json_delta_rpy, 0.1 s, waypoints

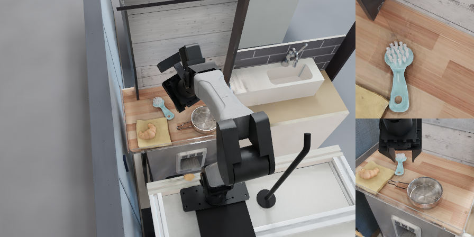R 268 38 98, 44 22 -87, 45 -89 0, 46. Camera -252 167 903, 51 -11 -85, -19 -98 1

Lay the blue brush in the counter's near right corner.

{"arm": {"position": {"x": 2.3, "y": 1.6, "z": -2.0}, "rotation": {"roll": 0.0, "pitch": 0.5, "yaw": 0.0}}}
